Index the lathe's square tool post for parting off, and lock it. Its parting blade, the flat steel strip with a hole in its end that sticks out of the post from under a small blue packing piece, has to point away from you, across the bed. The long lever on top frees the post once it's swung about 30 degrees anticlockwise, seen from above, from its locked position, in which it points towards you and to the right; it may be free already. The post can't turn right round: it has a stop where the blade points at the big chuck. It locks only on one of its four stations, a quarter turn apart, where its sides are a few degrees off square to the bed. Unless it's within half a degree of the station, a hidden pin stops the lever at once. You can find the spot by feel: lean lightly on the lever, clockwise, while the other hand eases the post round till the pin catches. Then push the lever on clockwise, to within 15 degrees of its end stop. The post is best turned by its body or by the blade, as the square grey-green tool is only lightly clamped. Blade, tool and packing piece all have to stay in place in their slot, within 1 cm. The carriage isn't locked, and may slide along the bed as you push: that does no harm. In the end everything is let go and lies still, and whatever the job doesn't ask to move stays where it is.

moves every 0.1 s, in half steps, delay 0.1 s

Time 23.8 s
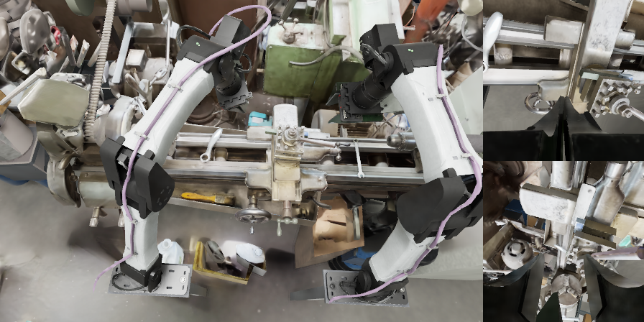C564 R553652359494596528504528404045 L497655366523589538594469515000

R512496496497508501500
R508496494
R504498493
R502496494
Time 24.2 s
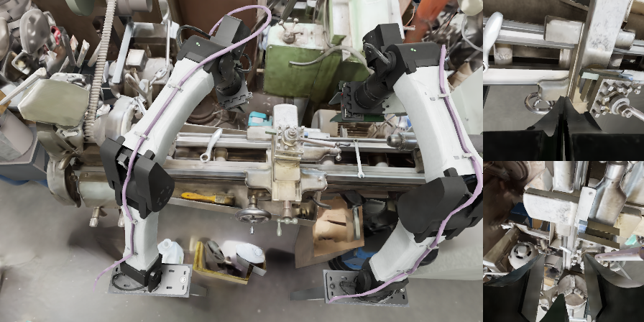C564 R554652360495596528498528404045 L497655366523589538594469515000

R500496494
R500496494
R499496496
R499498496
hold
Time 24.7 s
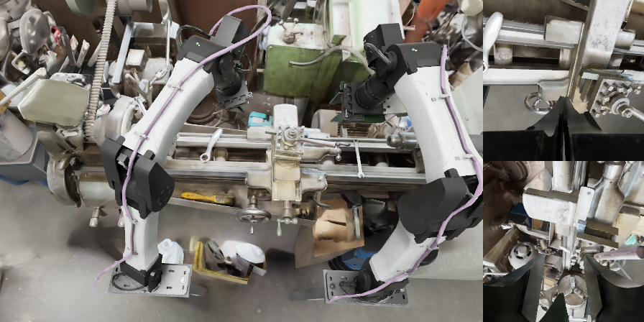C564 R555652359495596527498527404045 L497655366523589538594469515000

hold
hold
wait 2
R499524497492498497513
R496550494484500497513
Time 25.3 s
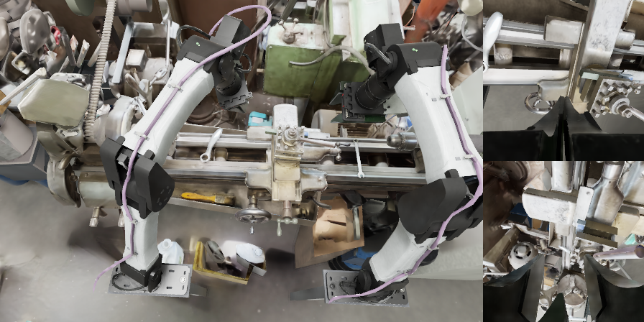C564 R555652359495596527498527404047 L497655366523589538594469515000

R495578490474500495509
R494606485464500494500
R494616487462500493500
R494624492460502493500
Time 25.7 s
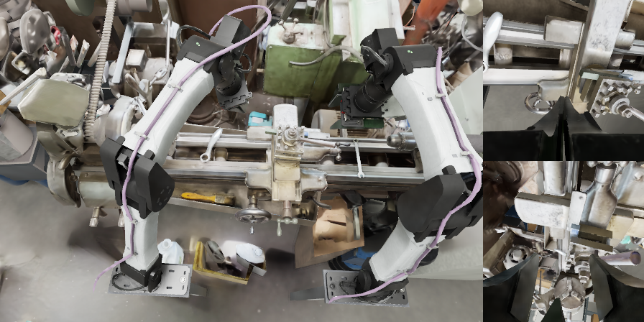C564 R555657358495598522498521402058 L497655366523589538594469515000

R494614492465500492500
R496598494471500492500
R498590495475500494500
R499582497479502493500
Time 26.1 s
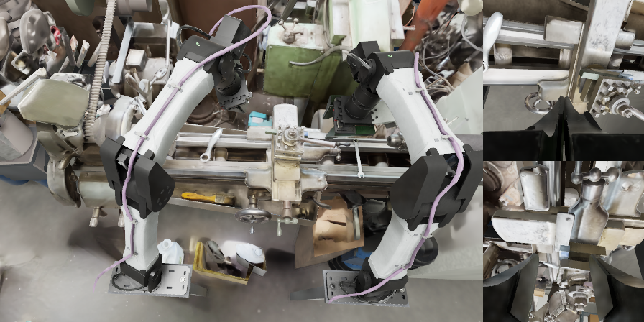C564 R554668357496599509498509400058 L497655366523589538594469515000

R500578500481502494500
R499574502483502494500
R501570504485500493500
R502568505487500494500
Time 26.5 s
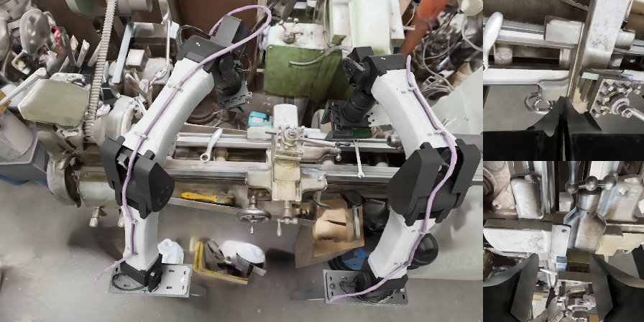C564 R554672357497600505498505400058 L497655366523589538594469515000

R504566506489500494500
R504568506489500494500
R504564506489500494500
R503560503489500494500
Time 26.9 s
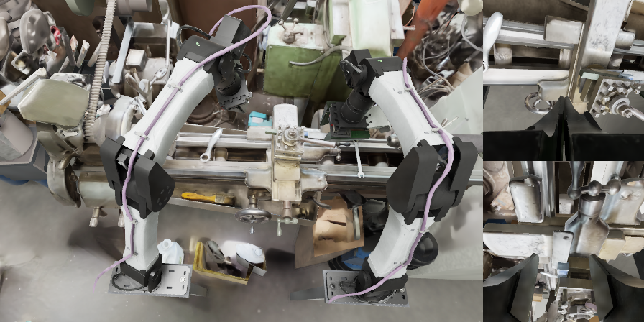C564 R554675357497600505498505400058 L497655366523589538594469515000

R504556501489500494500
R503552499489500494500
R503550499489500494500
R503550499489500494500
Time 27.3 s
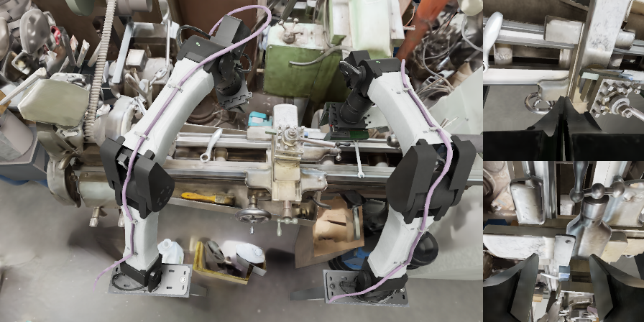C564 R554676358497600505498505400058 L497655366523589538594469515000

R504544499489500494500
R504528499493500496500
R502510501
hold
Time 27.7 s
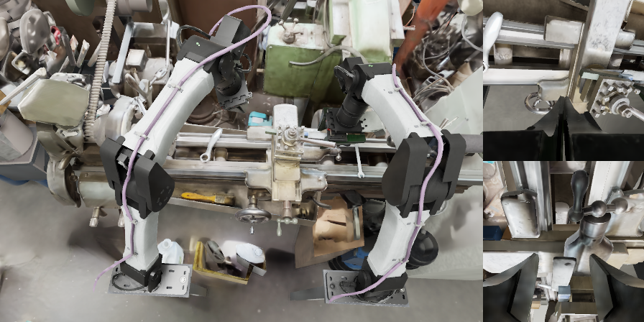C564 R555683358499600499498499400058 L497655366523589538594469515000

hold
R499496497
R499496497
R499496497
R499496497
R499496497
R499496497
R499496497
R499496497
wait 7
R497498522506490500486
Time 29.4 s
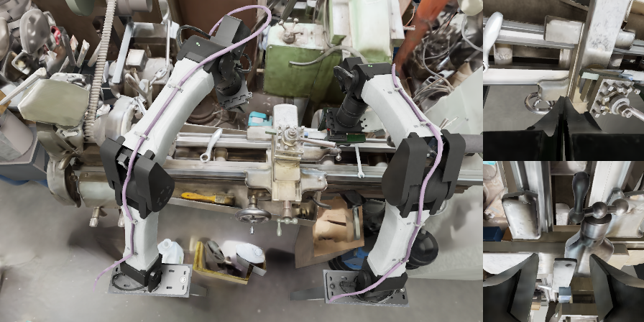C564 R555683358500600500498500400058 L497655366523589538594469515000

R490498547510480501486
R486496571516470501491
R481502587520462503500
R475508586525456502500
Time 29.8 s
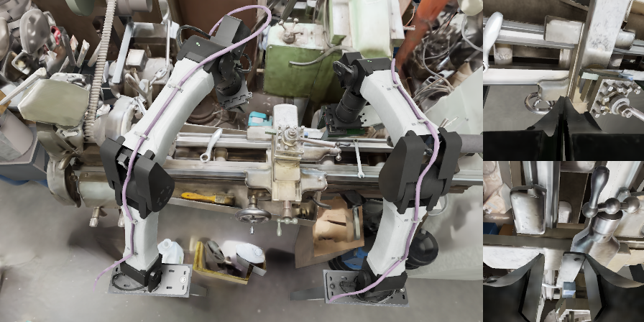C564 R554681360500600500506500400044 L497655366523589538594469515000

R465508596535450503500
R458508598539448505500
R450510603541446503500
R440512608545444505500
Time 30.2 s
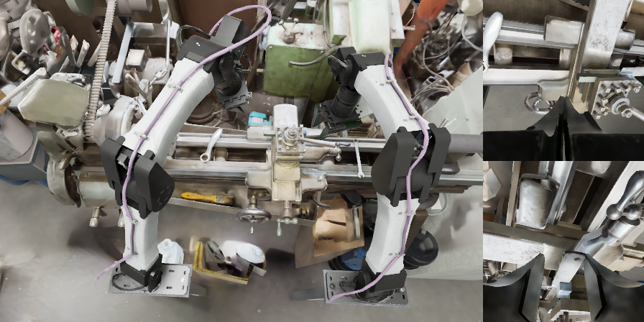C564 R552681363500600502527502404044 L497655366523589538594469515000

R432514612544444507500
R427516608544444507500
R422514606544442509500
R415512600544442509500
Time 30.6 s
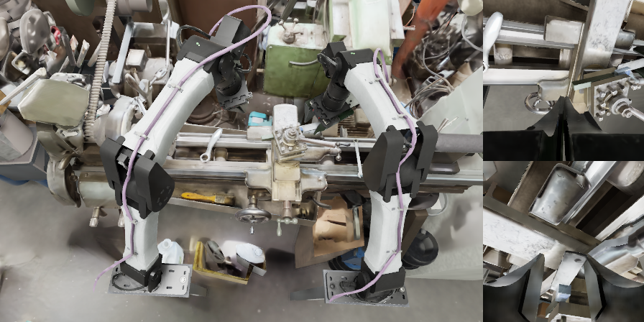C564 R548682369500599510551508414045 L497655366523589538594469515000

R410510596544442509500
R406508589542442508500
R402508583539440509500
R398506575537440508500
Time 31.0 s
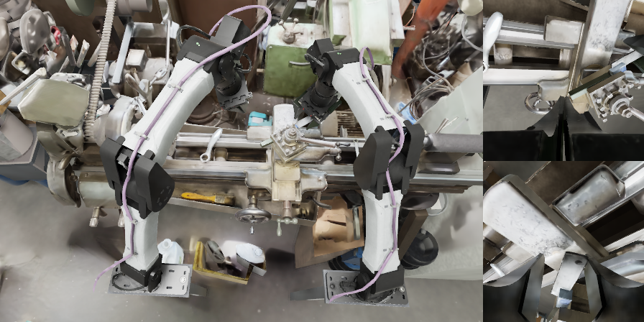C564 R541683374499598519571514431045 L497655366523589538594469515000

R395506568535438508500
R391504558533438507500
R390504549531438508500
R389504540529436508500
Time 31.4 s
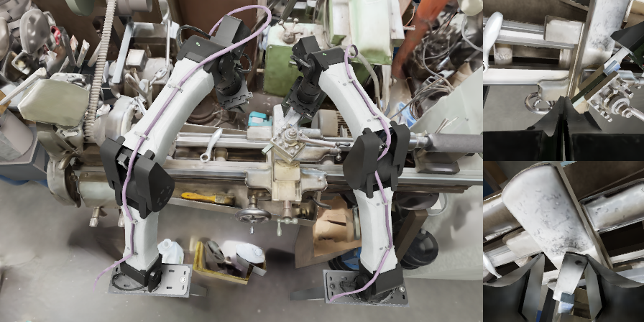C564 R534683377497597525586516452045 L497655366523589538594469515000

R392504533527440509500
R403502530522450510500
R407502525520454511500
R413502521518456510500
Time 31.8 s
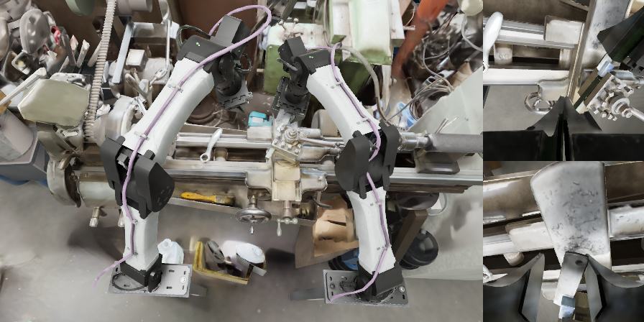C564 R528684378494596529595514472045 L497655366523589538594469515000

R418502518516458510500
R420500517515462511500
R419500515513462511500
R422500512511462510500
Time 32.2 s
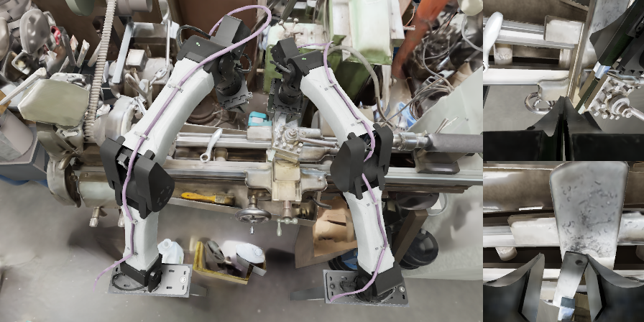C564 R524684377493595530598511487045 L497655366523589538594469515000

R423500508512460508500
R426500506509462510500
R432500508509468511500
R435500510508476513500
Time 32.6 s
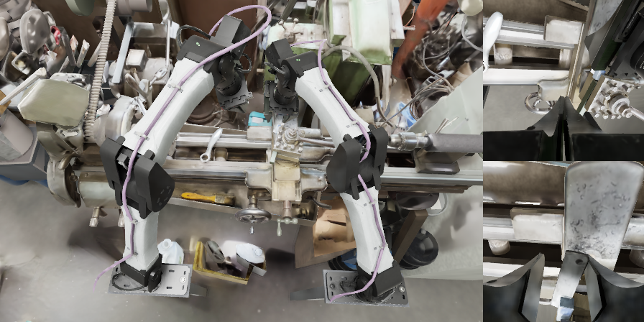C564 R521684376492595530600508499045 L497655366523589538594469515000

R439500513509480516500
R439500513509484516500
R439500513509484516500
R439500513509486518500
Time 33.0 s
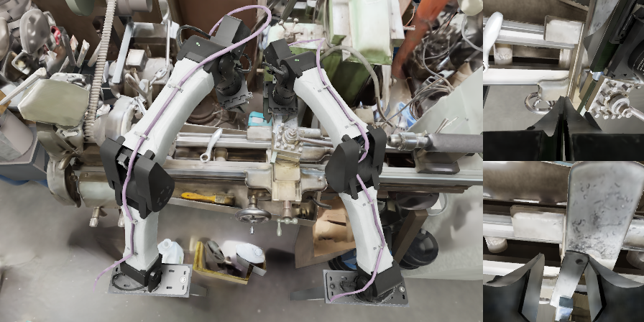C564 R521684376492595529600507502045 L497655366523589538594469515000

R442500514507488517500
R451500515507490517500
R464500517506494515500
R478500520507498511500
